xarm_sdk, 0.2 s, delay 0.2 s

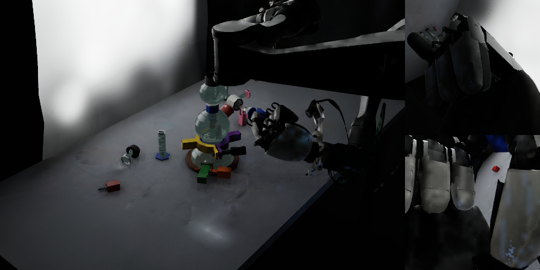R 352 26 143, 97 -10 -24, -21 -86 -46, 15, tips 44 94 67, 45 52 72, 27 74 5, 40 74 -9, 51 73 -27. L 422 -21 217, 2 -52 -85, 100 2 1, 27, tips 36 -99 69, 35 -45 71, 12 -75 5, 24 -76 -10, 38 -77 -26. Camera -248 942 737, 56 -66 -51, -76 -65 0
right.set_servo_cartesian([351.7, 25.9, 143.0, -117.7, -58.6, -71.8])
right.set_gripper_position(130)
right.move_thumb(43.8, 93.5, 66.6)
right.move_index(45.4, 52.0, 71.7)
right.move_middle(26.9, 74.4, 4.5)
right.move_ring(40.3, 74.3, -8.8)
right.move_little(51.3, 72.9, -27.1)
left.set_servo_cartesian([422.3, -20.7, 217.4, 179.2, 31.3, 90.7])
left.set_gripper_position(239)
left.move_thumb(35.7, -98.7, 68.6)
left.move_index(35.0, -45.4, 70.7)
left.move_middle(12.3, -74.6, 4.9)
left.move_ring(24.2, -76.4, -9.7)
left.move_little(38.0, -77.5, -25.8)

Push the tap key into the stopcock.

right.set_servo_cartesian([353.8, 25.2, 145.4, -117.9, -58.7, -71.5])
right.set_gripper_position(0)
right.move_thumb(44.0, 93.6, 66.5)
right.move_index(45.4, 51.8, 71.7)
right.move_ring(40.3, 74.3, -8.9)
left.set_servo_cartesian([434.8, -17.9, 186.5, 177.1, 18.1, 84.2])
left.set_gripper_position(212)
left.move_thumb(35.7, -98.9, 68.7)
left.move_index(35.0, -44.8, 70.9)
left.move_little(37.9, -77.4, -25.9)
